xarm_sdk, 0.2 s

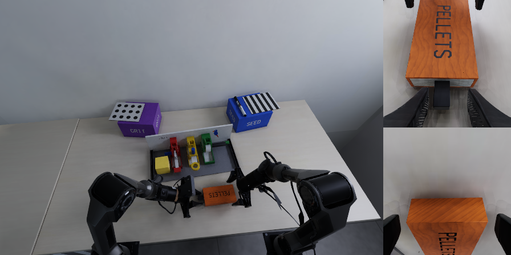R 212 -151 29, -2 49 -87, -100 -4 0, 97. L 196 1 25, 3 -77 -64, -100 -5 1, 41. Camera -77 17 874, 62 -1 -79, -6 -100 -3
right.set_servo_cartesian([212.3, -151.4, 28.9, 179.9, 29.4, -87.5])
right.set_gripper_position(826)
left.set_servo_cartesian([195.9, 0.9, 25.3, 178.8, -50.1, -86.3])
left.set_gripper_position(346)

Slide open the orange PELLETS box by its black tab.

right.set_servo_cartesian([211.4, -144.7, 21.8, 180.3, 29.7, -86.4])
right.set_gripper_position(835)
left.set_servo_cartesian([201.8, -7.4, 18.6, 180.2, -49.9, -87.0])
left.set_gripper_position(356)
